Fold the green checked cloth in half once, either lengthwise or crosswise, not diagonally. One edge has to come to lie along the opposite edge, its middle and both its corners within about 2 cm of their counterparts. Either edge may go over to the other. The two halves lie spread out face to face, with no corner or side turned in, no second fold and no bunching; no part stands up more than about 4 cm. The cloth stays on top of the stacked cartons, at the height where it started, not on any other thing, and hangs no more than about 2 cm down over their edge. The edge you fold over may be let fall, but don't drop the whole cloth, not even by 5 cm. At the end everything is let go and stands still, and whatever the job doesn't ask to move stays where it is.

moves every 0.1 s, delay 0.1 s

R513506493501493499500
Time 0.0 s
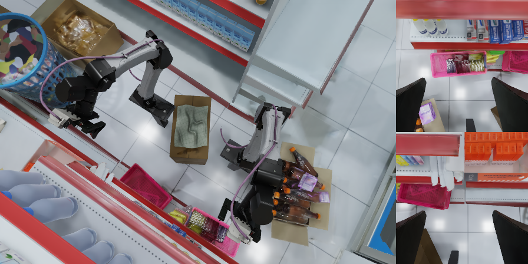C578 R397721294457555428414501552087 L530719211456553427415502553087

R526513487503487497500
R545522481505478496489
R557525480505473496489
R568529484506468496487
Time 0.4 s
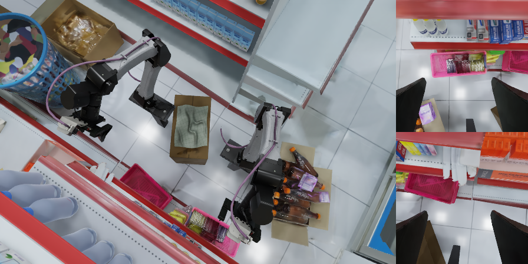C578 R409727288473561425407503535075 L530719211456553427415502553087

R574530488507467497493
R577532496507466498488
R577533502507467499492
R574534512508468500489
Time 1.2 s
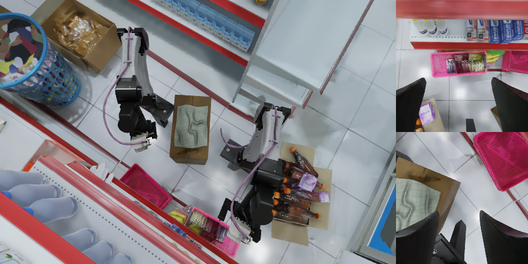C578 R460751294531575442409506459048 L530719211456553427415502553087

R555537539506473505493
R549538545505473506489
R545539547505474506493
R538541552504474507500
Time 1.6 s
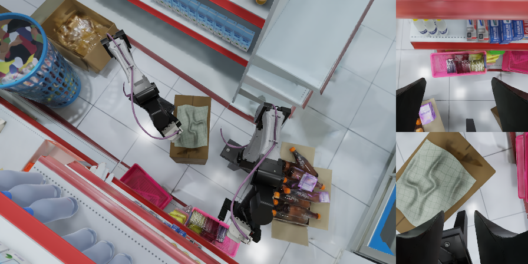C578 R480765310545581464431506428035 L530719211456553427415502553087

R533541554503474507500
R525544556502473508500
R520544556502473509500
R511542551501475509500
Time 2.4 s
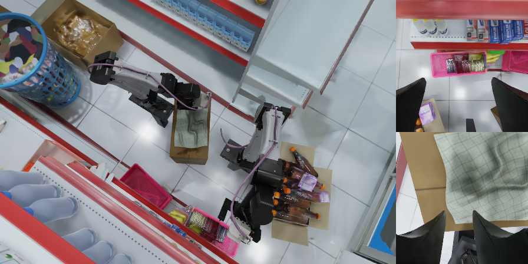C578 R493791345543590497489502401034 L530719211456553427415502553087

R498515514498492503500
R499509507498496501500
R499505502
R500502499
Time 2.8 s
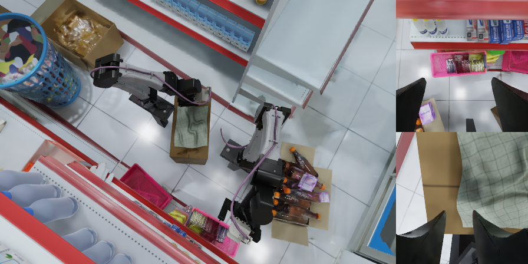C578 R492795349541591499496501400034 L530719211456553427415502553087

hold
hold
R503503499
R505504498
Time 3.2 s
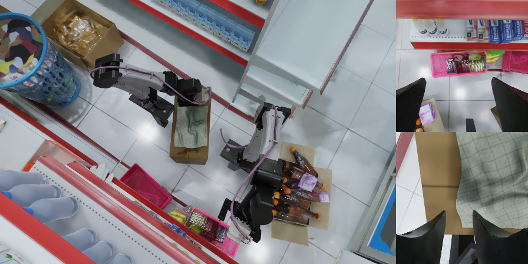C578 R493795348542591498495500400034 L530719211456553427415502553087

R505505497
R505505497
R504503497
R504503496
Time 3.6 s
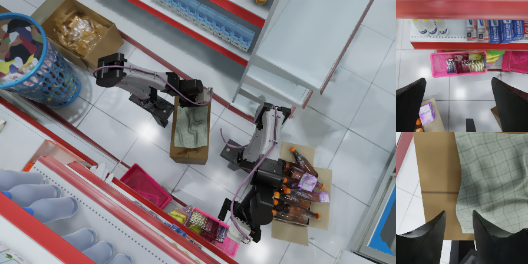C578 R494797348541591498495500400034 L530719211456553427415502553087

R506503495
R507503495
R508503496
R507501497
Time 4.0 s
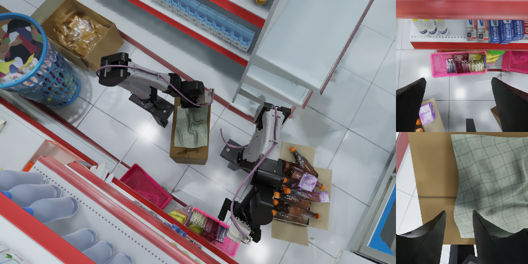C578 R496798347541591498495500400034 L530719211456553427415502553087

R505502497
R505503497
R503505498
R500508498
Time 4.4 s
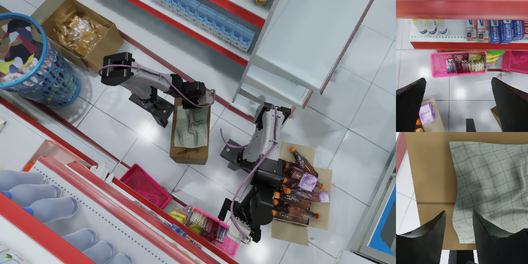C578 R497799347542591497495499400034 L530719211456553427415502553087

R498509498
R499509498
R498509498
R499509498
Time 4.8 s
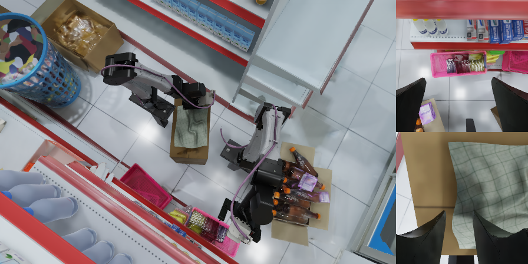C578 R497802347542591497495499400034 L530719211456553427415502553087

R498508498
R499508498
R498510498
R500500500500500500500
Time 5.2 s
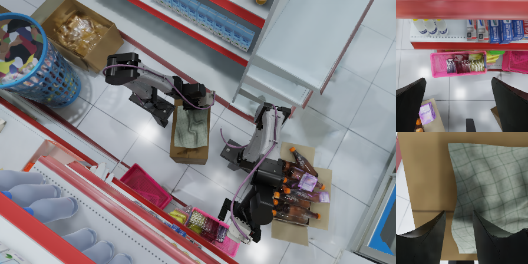C578 R499803347543590497495499400034 L530719211456553427415502553087

R500500500500500500500
hold
hold
R499500500501500500465
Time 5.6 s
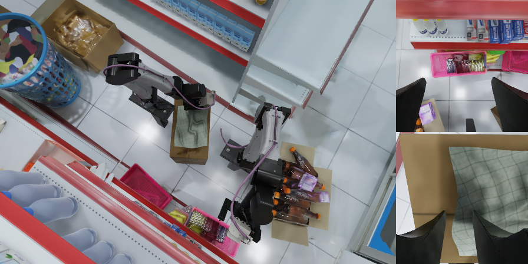C578 R499803347544590497495499400034 L530719211456553427415502553087

R499500500501500500465
R499500502501499500484
R499500502501499500492
R499500502501500500492
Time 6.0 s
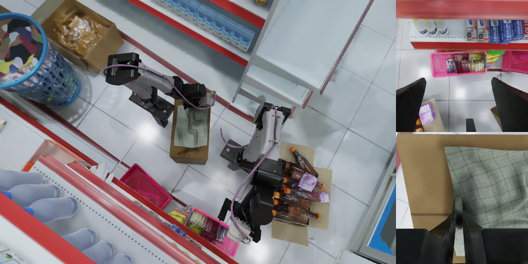C578 R499803346544590496494499400008 L530719211456553427415502553087

R499500501501500500492
R500500501
hold
hold
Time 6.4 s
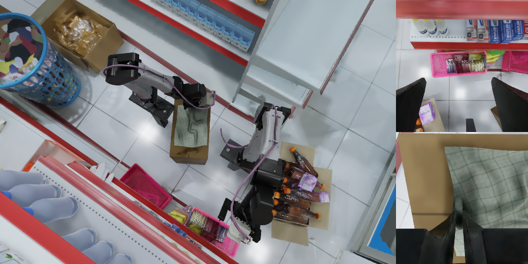C578 R499804347544590497495499400008 L530719211456553427415502553087

hold
R500487499509500500492
R500473497517500499492
R506455491527499496492
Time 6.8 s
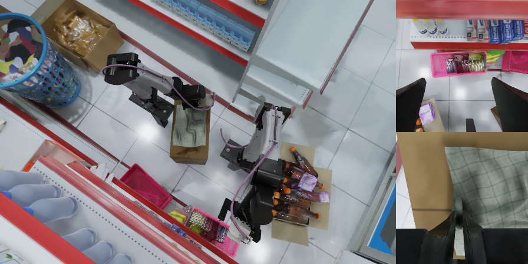C578 R494803346538592503490507401008 L530719211456553427415502553087

R518439488533497491492
R522435481536494487492
R521437476536492485492
R520445466533491483492
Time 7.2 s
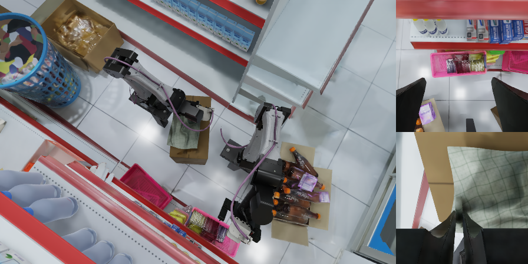C578 R492786339536586536479545413008 L530719211456553427415502553087

R524449456529491479492
R522465445521492479492
R518479438515493480492
R514498435507494482492
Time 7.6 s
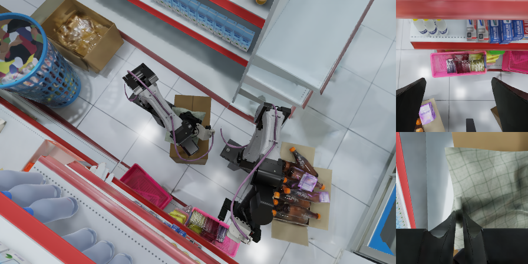C578 R495773325542565564483575436008 L530719211456553427415502553087

R510512434500495484492
R506527441496495488492
R504536447495496491492
R502540460496496494492
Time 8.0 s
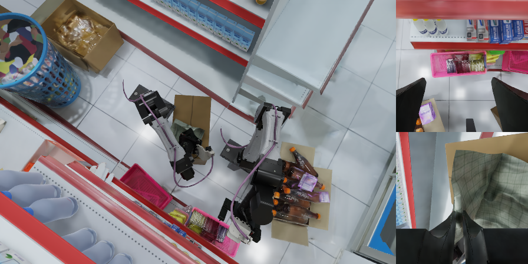C578 R497779306547558567491578438008 L530719211456553427415502553087

R500540468496496496492
R499534477496496497492
R499527482496497498492
R500516486496498498492
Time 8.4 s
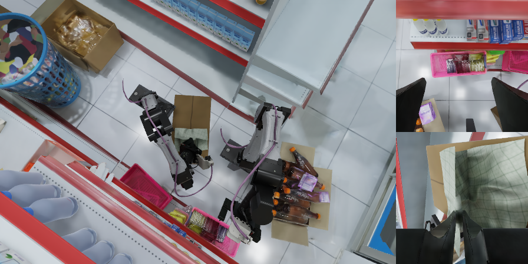C578 R497790301547556568494579439008 L530719211456553427415502553087

R500510488496498498492
R500506489496498498492
R500506490496498499492
R500506490497499499492
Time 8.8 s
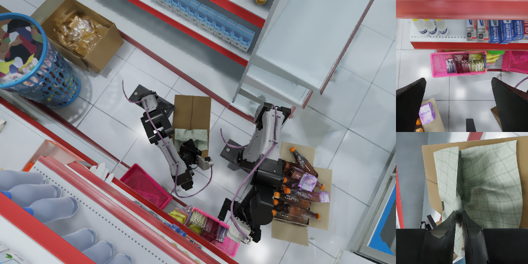C578 R497791300548556567495578438008 L530719211456553427415502553087

R500506490497499499492
R499505493
R499503496
R500502498
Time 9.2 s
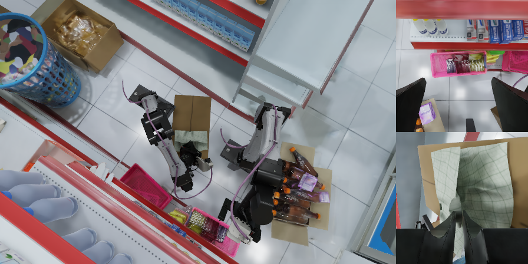C578 R497792298548558566496577436008 L530719211456553427415502553087

hold
hold
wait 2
R500500499500500500518
R500500497500500500518
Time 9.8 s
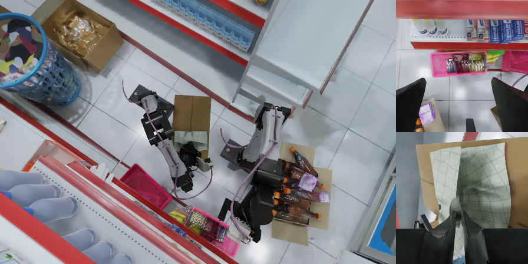C578 R497793297547558566496577436010 L530719211456553427415502553087

R500499493498500500519
R499498490496500500505
R498493483493500501507
R498489476491500501505
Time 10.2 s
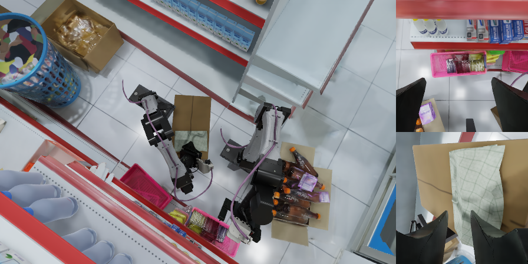C578 R497793295547560565496575433030 L530719211456553427415502553087

R498478474485500501500
R497468476481500502500
R497458483478500502500
R500449484475501501500
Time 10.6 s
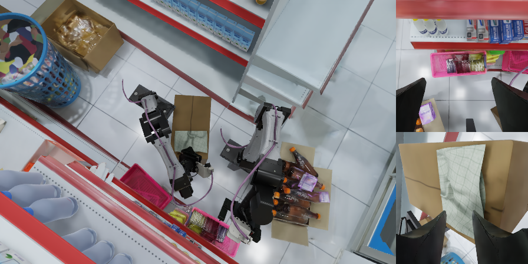C578 R496789287546569556497564423033 L530719211456553427415502553087

R500457492480502501500
R500469498487502502500
R500484505495501503500
R500492508
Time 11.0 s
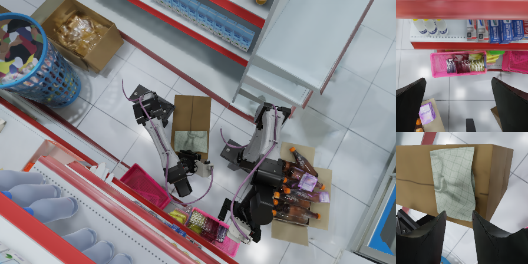C578 R496777282547579539496547412033 L530719211456553427415502553087

R502493508
R502493508
R503493508
R503492508
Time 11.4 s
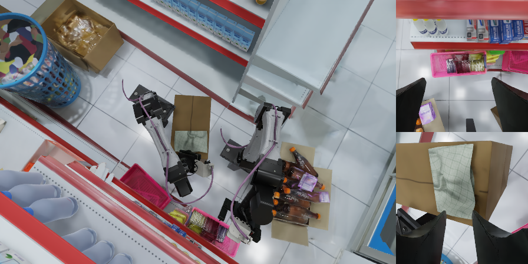C578 R495778282546580539495546411033 L530719211456553427415502553087

R502493507
R501495505
R500498503
R500501503
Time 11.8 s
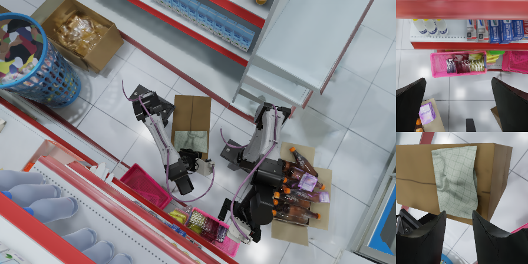C578 R496775283546580538495545411033 L530719211456553427415502553087

hold
hold
hold
hold
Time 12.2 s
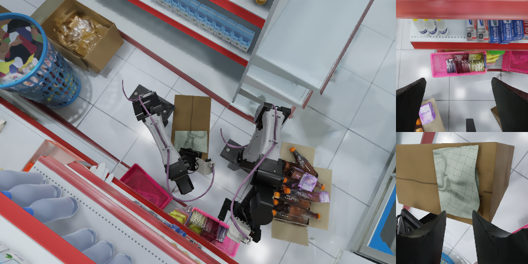C578 R496776283546580539495546411033 L530719211456553427415502553087

hold
hold
hold
hold
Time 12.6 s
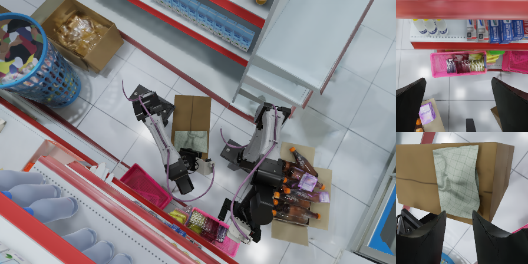C578 R496776283546580539495546411033 L530719211456553427415502553087

hold
hold
hold
hold
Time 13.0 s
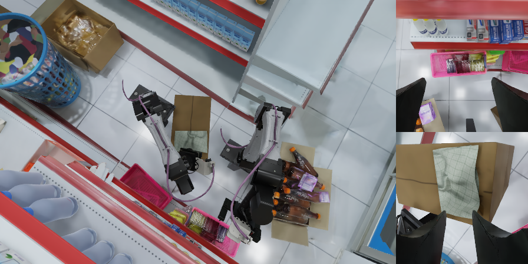C578 R496776283546580539495546411033 L530719211456553427415502553087

hold
hold
hold
hold
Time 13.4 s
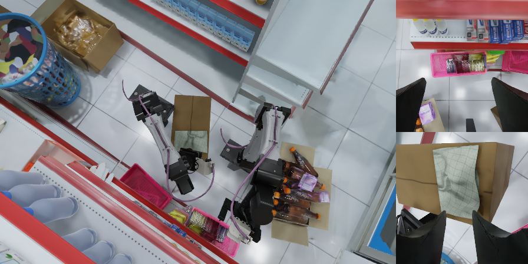C578 R496776283546580539495546411033 L530719211456553427415502553087

done
